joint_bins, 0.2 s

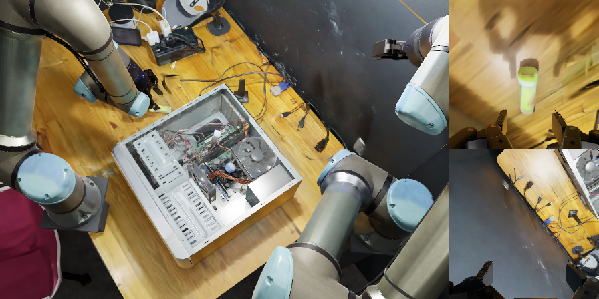R joints 60 -147 114 -84 -76 -26, 256 -349 623, 49 0 -87, 0 100 0, 88. L joints 66 -48 133 -185 -114 67, 428 269 71, -1 -42 -91, 100 -5 1, 57. Camera -298 -14 1329, 40 2 -92, 7 -100 1

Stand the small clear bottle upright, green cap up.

128 128 128 128 128 128 255 128 135 127 122 128 127 169
